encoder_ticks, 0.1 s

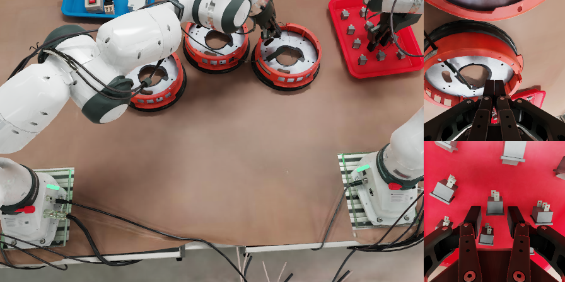R joints 17 18 -25 -137 6 147 -34, 458 -616 20, -12 -4 -99, 36 -93 0, 38. L joints -63 63 14 -54 -37 141 -115, 469 -247 107, 8 -49 -87, 97 -17 18, 0. Camera -249 8 1085, 34 -2 -94, -7 -100 0
2237,2257,1760,491,2115,3721,1662,38,1327,2760,2203,1429,1629,3649,742,0

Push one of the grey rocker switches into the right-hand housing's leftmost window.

2234,2264,1763,491,2122,3730,1657,38,1327,2760,2203,1429,1629,3650,742,0
